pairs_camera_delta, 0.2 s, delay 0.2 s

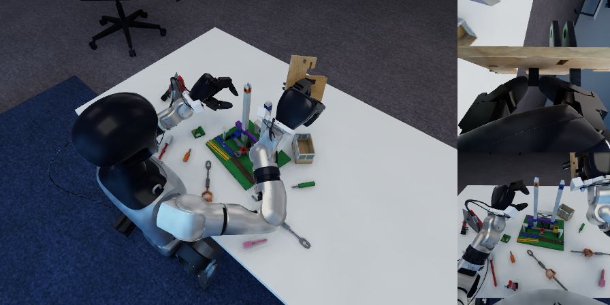R 206 -136 737, 59 -26 76, 11 -91 -40, 11, tips -12 75 127, -12 95 124, -49 43 59. L 11 -163 857, 90 30 31, 43 -72 -55, 29, tips 8 63 127, 9 100 133, 46 40 57. Camera 794, 0 -58 -81

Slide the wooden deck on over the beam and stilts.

R: position x=-37 y=-33 z=-34 rotation rx=+15.6 ry=-12.0 rz=-3.3 grip=-11 thumb thumb_x=+0 thumb_y=+0 thumb_z=+0 | L: position x=-12 y=+15 z=-62 rotation rx=+9.6 ry=+16.3 rz=-6.6 grip=+6 index index_x=+0 index_y=-1 index_z=+0
